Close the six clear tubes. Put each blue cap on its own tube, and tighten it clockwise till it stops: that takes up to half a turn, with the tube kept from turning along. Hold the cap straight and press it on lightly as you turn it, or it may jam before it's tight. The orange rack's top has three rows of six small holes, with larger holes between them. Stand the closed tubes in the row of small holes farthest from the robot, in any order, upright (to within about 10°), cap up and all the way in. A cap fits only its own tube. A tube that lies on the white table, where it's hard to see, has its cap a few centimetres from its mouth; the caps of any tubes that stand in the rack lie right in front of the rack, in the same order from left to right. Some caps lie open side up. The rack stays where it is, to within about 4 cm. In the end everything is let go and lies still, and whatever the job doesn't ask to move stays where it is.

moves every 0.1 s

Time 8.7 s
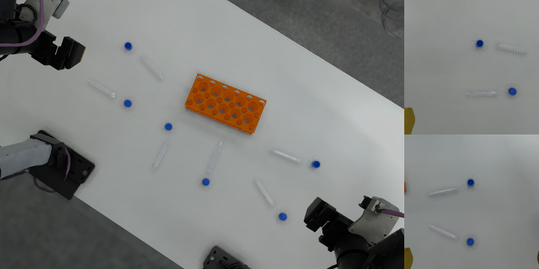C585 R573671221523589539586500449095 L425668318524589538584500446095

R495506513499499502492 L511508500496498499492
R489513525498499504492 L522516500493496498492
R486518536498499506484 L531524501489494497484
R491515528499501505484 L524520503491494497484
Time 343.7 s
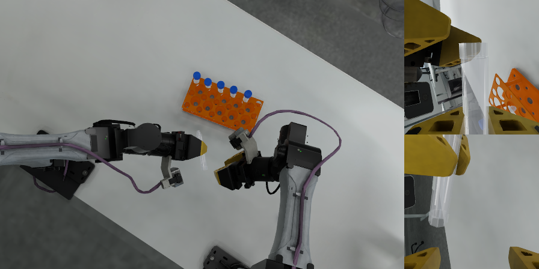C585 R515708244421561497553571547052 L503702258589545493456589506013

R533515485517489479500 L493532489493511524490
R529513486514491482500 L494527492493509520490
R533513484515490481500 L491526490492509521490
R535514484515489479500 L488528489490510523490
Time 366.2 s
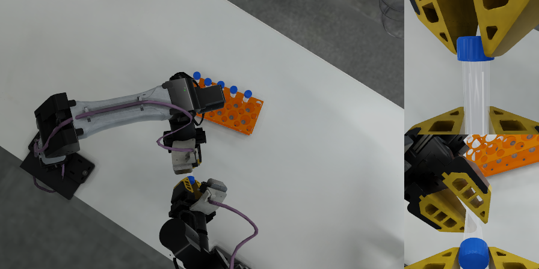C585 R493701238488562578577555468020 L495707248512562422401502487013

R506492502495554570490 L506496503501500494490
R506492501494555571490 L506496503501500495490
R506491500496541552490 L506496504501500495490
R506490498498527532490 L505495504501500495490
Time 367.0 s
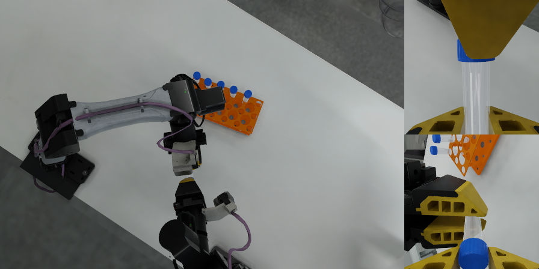C585 R491699238487561579519579442020 L495707247511562422401502487013

R507491500501509507490 L506496506501499494490
R507491500501509506490 L506496506501499494490
R507491500501509506490 L506496507501499494490
R507491500501508506490 L506496506501499494490
R507491501501508506490 L506496506501499494490
R507491501501508506490 L506496506501500494490
R507491500501508506490 L506496506501500494490
R507491501501508506490 L506496507501499494490
R507491501501508506490 L506496507501499494490
R508491501502514502508 L506496507501499494490
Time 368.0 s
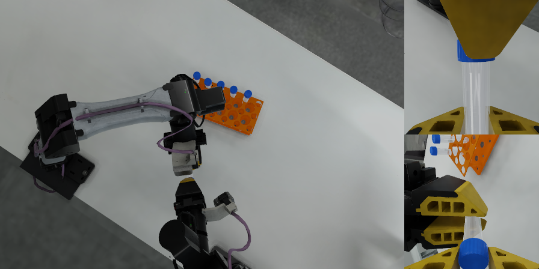C585 R491699238488561579517579442020 L495707247511562422401502487013

R509491502503519498500 L506496506501500494490
R510492503503519498500 L506496506501500494490
R510492503503515499508 L504496505501499496490
R510491502503511501500 L503496504
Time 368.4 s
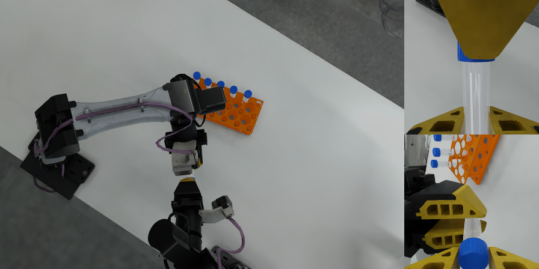C585 R492699239498560580513579440021 L496707247513562422401507489013

R509491502503508501500 L502496504
R508491502503507500500 L500496503
R507491502502506500500 L500496503
R507491502502506500500 L499496503
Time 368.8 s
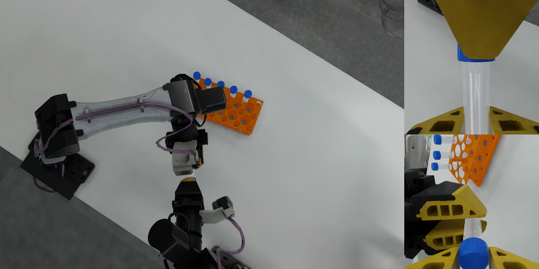C585 R492699239498560580512579440021 L496707247514561422401508489013

R507491502502506500500 L499496504
R506492501503506500500 L499496504
R506492501503506500500 L499497503
R506492502503505500500 L499497504
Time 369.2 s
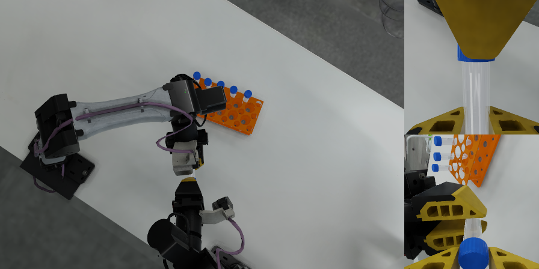C585 R492699239499560580511579440021 L497706247514561422401508489013

R506492502502505500500 L499497504
R506492502502504500500 L498497504
R505493502502504500500 L498497504
R505493502503504500500 L498498504
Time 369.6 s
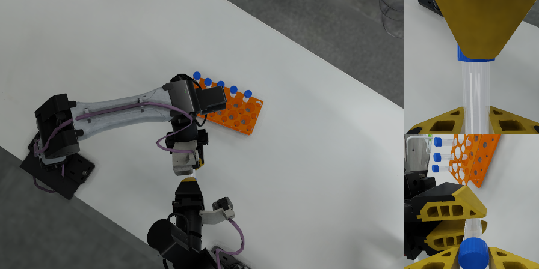C585 R492699239500560580511579440021 L497706247514561422401508488013

R504493501503504500500 L498497504
R504493501502504499500 L498497504
R505493502502504499500 L498498504
R506493502502504499500 L498498504
R505493502503503499500 L498497504
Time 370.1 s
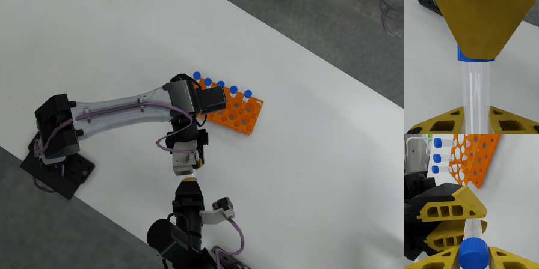C585 R492699239500560580510579440021 L497706247515561422401509488013

R505493502503503499500 L498497504
R505493502503503500500 L498498504
R505493502503503500500 L498497504
R504493501503503500500 L498497504
R504493501503503500500 L495497504501493505490
R504493501503503499500 L492497503501488509490
R504493502503503500500 L491497503500486511490
R505493502503503500500 L490497503500484513490
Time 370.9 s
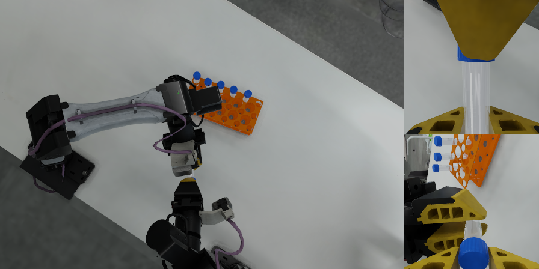C585 R492699239499560580510579440021 L495706247517561423402506483013

R506494502502503499500 L490497503500482515490
R506494501502503499500 L490498503500482515490
R506494501502503498500 L493498504500486513490
R506495501501502498500 L495499504500490510490
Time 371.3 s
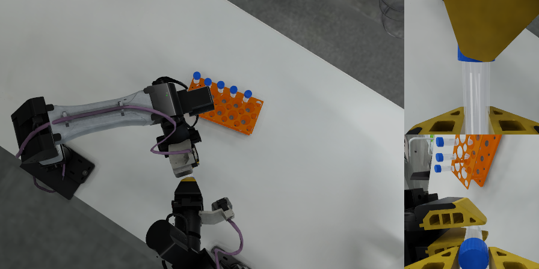C585 R492698239500559581508580441021 L493705247522562425405497469013

R506496500501502497500 L497500504500493507490
R505497500501501497500 L496500504500495506490
R505497500 L496500504501496505490
R505497500 L496500504501496505490
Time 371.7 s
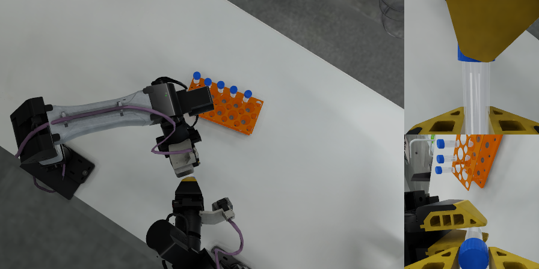C585 R492698239500559581508580441021 L493705247523562425405495468013

R504497500 L497500504501496505490
R504497500 L496500504501496505490
R504497500 L497500504501496505490
R504497500 L496500504501497505490
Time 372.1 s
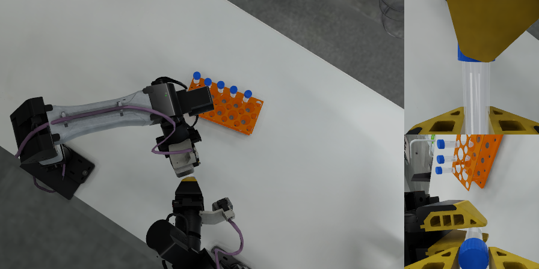C585 R492698239500559581508580441021 L493705247523562425406495467013

R504497500 L497500504501497504490
R504497500 L497500504501497504490
R504497500 L496501504501497504490
R504497500 L496500504501497504490
R503497500 L496501504501497505490
R503498500 L495501504501497505490
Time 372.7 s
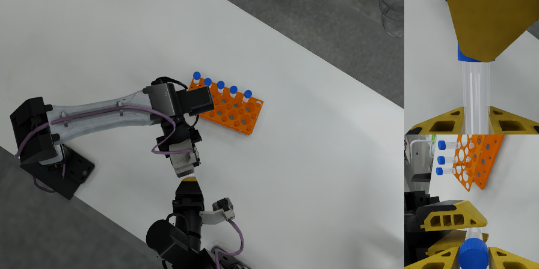C585 R493698239501559581509580441021 L494705247523562425406496467013

R503498500 L495501504501497505490
R503498500 L495501504501497505490
R503498500 L495501504501497505490
R502498500 L495501504501497506490
R502498500 L495501503501497505490
R502498500 L495501502501498505490
R502498500 L495502502501498504490
